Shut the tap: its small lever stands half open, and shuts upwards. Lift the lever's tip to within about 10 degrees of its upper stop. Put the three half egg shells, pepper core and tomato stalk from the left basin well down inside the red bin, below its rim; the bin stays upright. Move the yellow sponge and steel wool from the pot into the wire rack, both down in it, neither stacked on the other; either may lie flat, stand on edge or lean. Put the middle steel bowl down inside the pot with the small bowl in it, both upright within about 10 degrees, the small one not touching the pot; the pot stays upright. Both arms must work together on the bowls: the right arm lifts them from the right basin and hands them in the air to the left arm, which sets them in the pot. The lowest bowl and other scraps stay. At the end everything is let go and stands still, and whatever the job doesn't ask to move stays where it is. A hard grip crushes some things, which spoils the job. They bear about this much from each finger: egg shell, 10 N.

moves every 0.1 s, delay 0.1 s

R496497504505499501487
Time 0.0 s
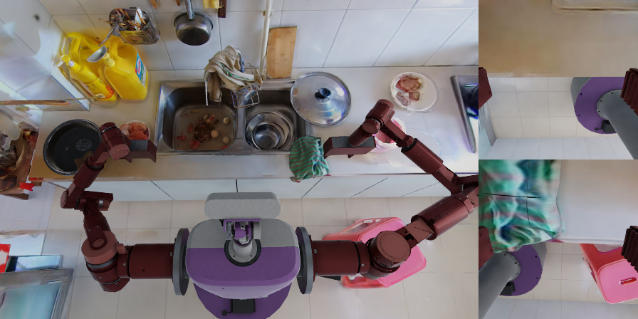C572 R596776342498600504600502504092e674714292 L397774337501600501600499501092e345758293

R491491511510498503487
R489487514514496504473
R487485516517495505476
R486484516518495506470
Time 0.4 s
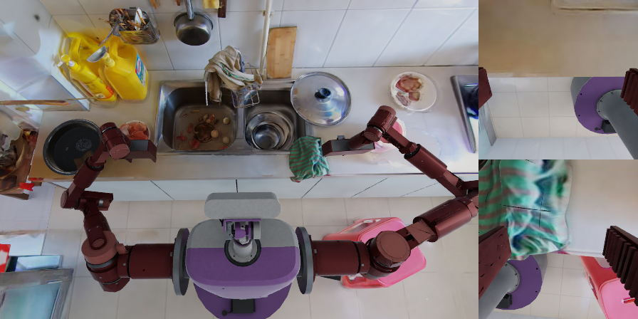C572 R593774344494599515599504509066e676713289 L397774337501600501600499501092e345759293

R486483517518495506476e509444473
R487480519518495505470
R487480518518495505475
R489483516516496504478
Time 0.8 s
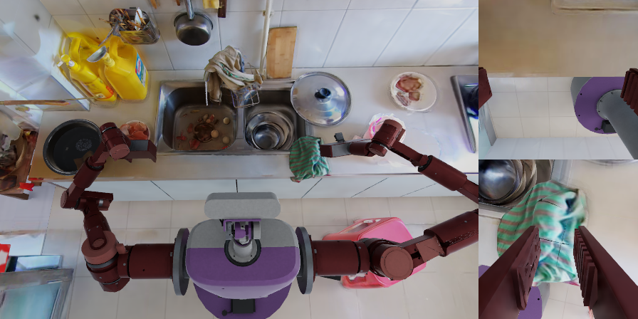C572 R586768351482589541597510521020e680693278 L397774337501600501600499501092e345759293

R492485514513497503484e492453488
R495490509507498501500
R499493506
R500495505
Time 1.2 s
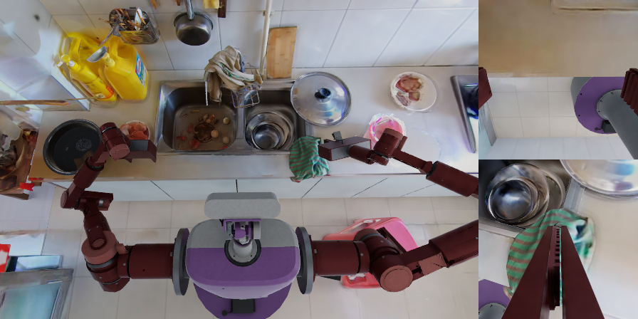C572 R582764354476582552596511527000e678678272 L397774337501600501600499501092e345759293

R500496504
R499496504
R499496504
R500498502
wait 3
R501500502e500500501
R503502507501502499500e498499504
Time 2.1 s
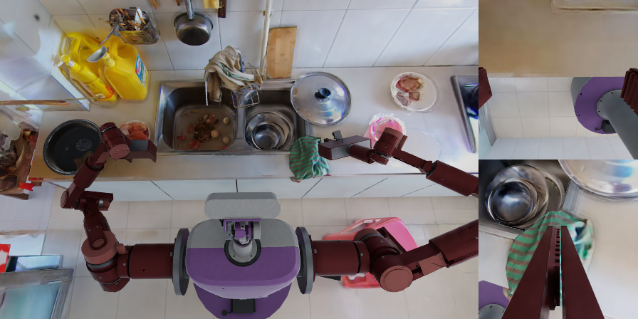C572 R582764355476582553596511527000e678678273 L397774337501600501600499501092e345759293

R507504515502503498500e496497510
R509506522503504497500e494496514
R512508528504505496500e492496518
R513510533505505496500e489495522
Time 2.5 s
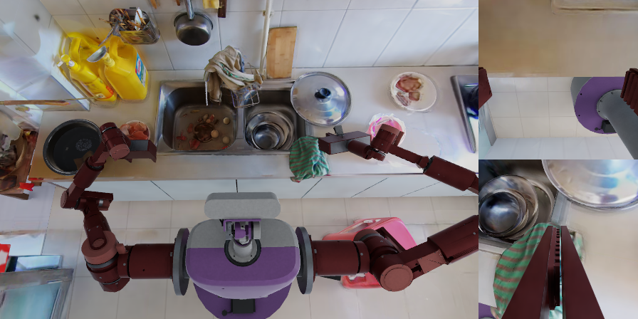C572 R586765363482580557597507521000e675677278 L397774337501600501600499501092e345759293

R513511538506505496500e487496526
R512511541508505495500e484497530
R510511544509505494500e482499533
R507512547509504494500e479502536
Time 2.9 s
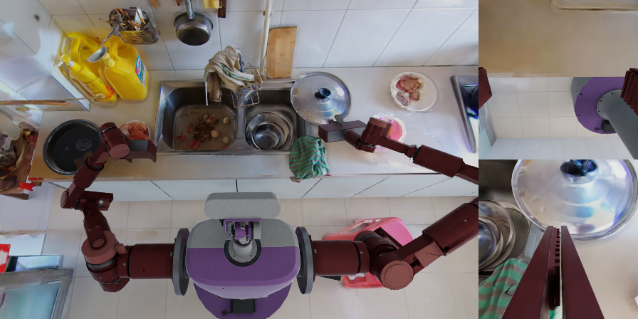C572 R591770380492574567599499513000e669675289 L397774337501600501600499501092e345759293

R502512549510502496500e477504536
R496512549511501496500e475506537
R490512548512500497500e472509538
R482512546512497498500e470512537
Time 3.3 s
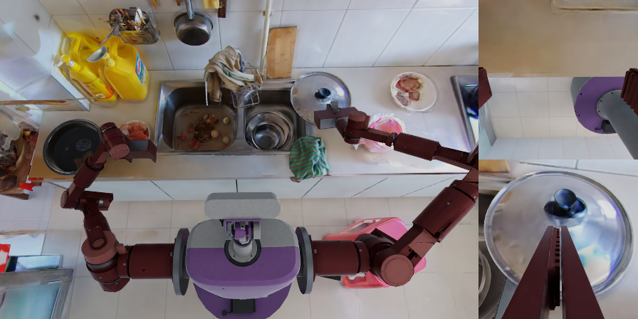C572 R591774402499562579599491508000e659677305 L397774337501600501600499501092e345759293

R474513543512495498500e469516536
R467513540512494500500e467520535
R459514535512492501500e466522533
R452515529511491501500e464524530
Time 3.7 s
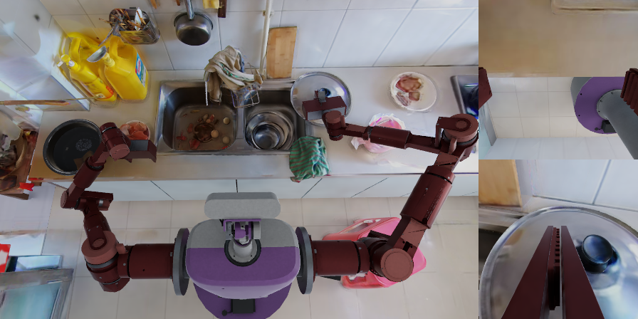C572 R579779421494546589599490512000e645684319 L397774337501600501600499501092e345759293

R446516523510490502500e464525527
R442516517509489504500e465526524
R440517511508488504500e466527520
R439516505507487504500e467526517
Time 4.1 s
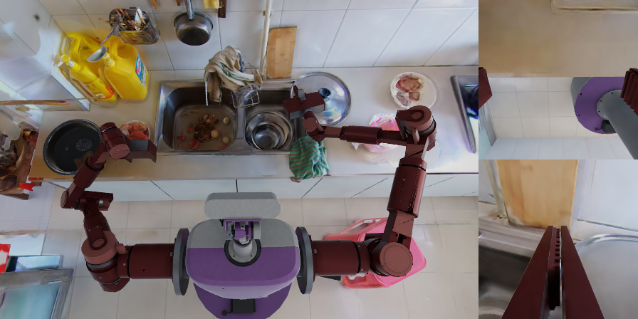C572 R556785430478531592596492526000e630695330 L397774337501600501600499501092e345759293

R439516500505487504500e469525513
R442515496504488504500e471524511
R447513492504489504500e473522508
R452512490503490504500e477520506
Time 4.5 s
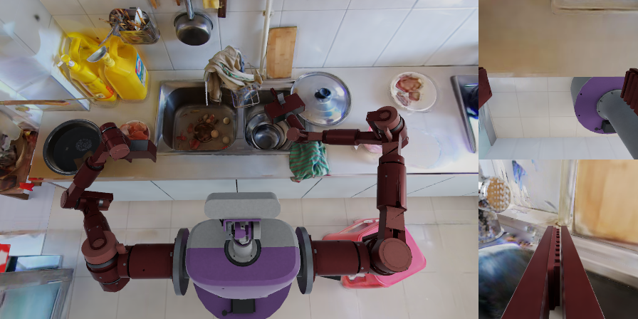C572 R531791430459521589590497543000e617706336 L397774337501600501600499501092e345759293

R459510490502491503500e480517504
R468508491502493502500e484513503
R477506492501495502500e488510502
R486504495500497501500e494506501
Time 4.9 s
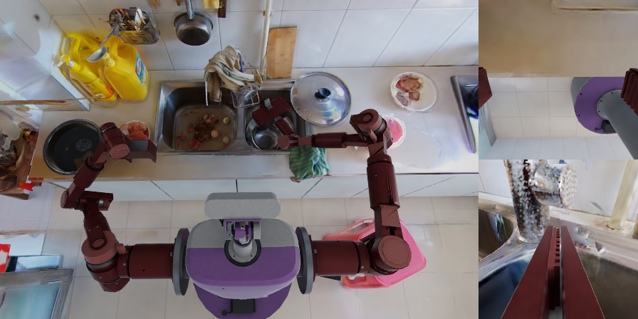C572 R515794426448517584585499553000e609712337 L397774337501600501600499501092e345759293

R495501498e498503500
R500500500
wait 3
R493492508
R486484517
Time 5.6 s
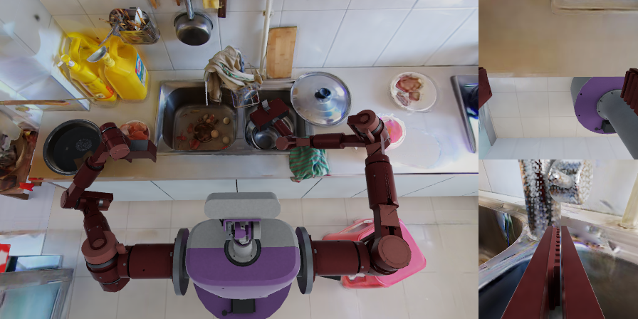C572 R512795425446516583584500554000e608713337 L397774337501600501600499501092e345759293

R490478516
R496476512
R499486506
R500496502
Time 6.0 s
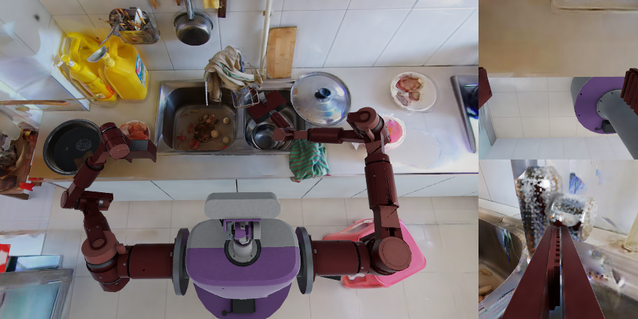C572 R508788430446517582584500555000e605708338 L397774337501600501600499501092e345759293

hold
hold
R500499501
R500498501
R500498501
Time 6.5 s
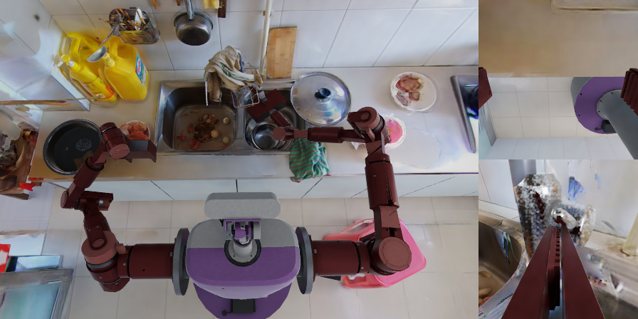C572 R508787431446517582584500555000e605708338 L397774337501600501600499501092e345759293

R500498502
R500498502
R500498501
R500498501
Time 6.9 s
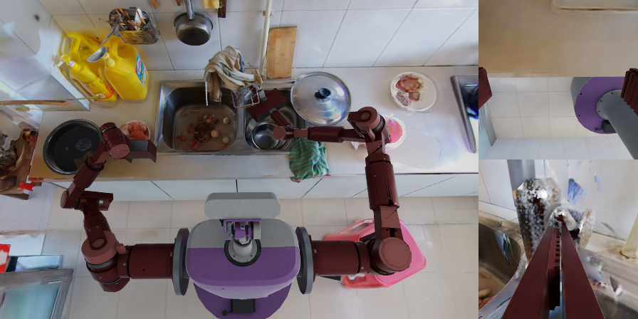C572 R508786431446517582584500555000e605707338 L397774337501600501600499501092e345759293

R500498502
R500498502
R500498501
R500498501
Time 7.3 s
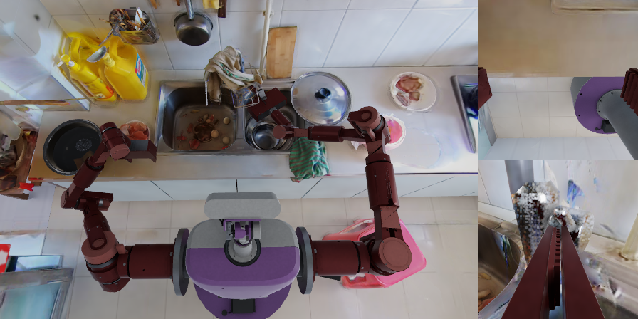C572 R508786432446517582584500555000e605707338 L397774337501600501600499501092e345759293

R500497502
R501498502
R501498502
R500498501
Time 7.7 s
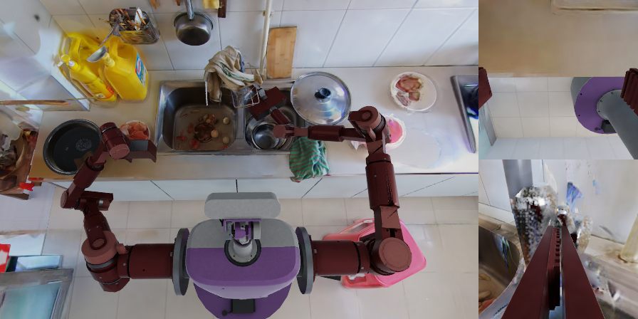C572 R508785432446517582584500555000e605706338 L397774337501600501600499501092e345759293

R500498501
R500497502
R500497502
R500500500
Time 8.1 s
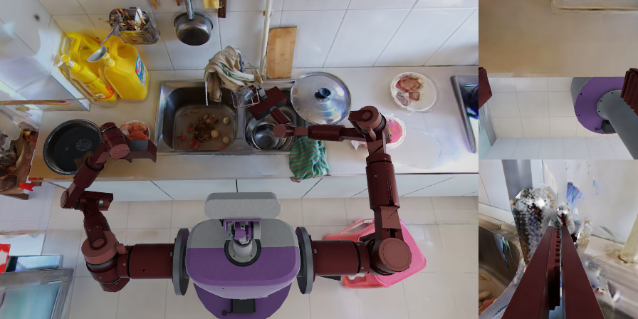C572 R508785432446518582584500555000e605706338 L397774337501600501600499501092e345759293

R500500500
hold
R501499500
R501499499
hold
